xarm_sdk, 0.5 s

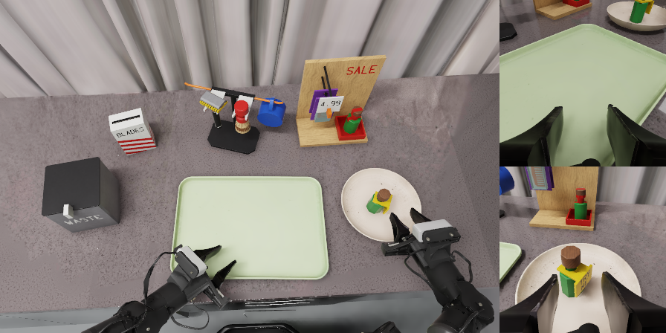R 259 -342 113, 92 15 -35, 17 -99 2, 39. L 193 62 56, 60 -65 -46, -74 -68 0, 41. Camera 17 -8 848, 46 0 -89, -3 -100 -2
right.set_servo_cartesian([259.3, -341.7, 112.8, 177.3, -69.3, 12.2])
right.set_gripper_position(335)
left.set_servo_cartesian([193.4, 61.9, 55.7, 179.6, -62.3, -47.2])
left.set_gripper_position(352)

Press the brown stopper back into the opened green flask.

right.set_servo_cartesian([259.3, -343.6, 112.6, 179.8, -69.7, 9.0])
right.set_gripper_position(339)
left.set_servo_cartesian([193.5, 62.0, 55.9, 179.6, -62.4, -47.2])
left.set_gripper_position(359)
